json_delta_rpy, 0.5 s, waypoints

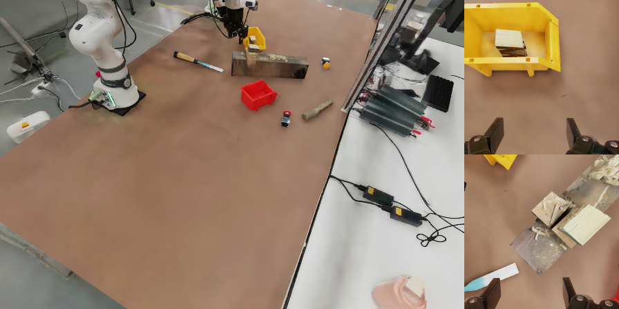R 351 -57 206, 2 16 -99, 96 -27 -2, 68. L 248 133 129, 29 27 -92, 68 -73 0, 68. Camera 848 -1162 870, -23 56 -80, 89 45 6

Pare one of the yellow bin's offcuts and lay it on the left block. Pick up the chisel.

{"right": {"position": {"x": -51.9, "y": -27.8, "z": -6.7}, "rotation": {"roll": 2.0, "pitch": -1.7, "yaw": -33.8}}, "left": {"position": {"x": 87.5, "y": 148.1, "z": -17.6}, "rotation": {"roll": -12.8, "pitch": 13.4, "yaw": 6.3}}}
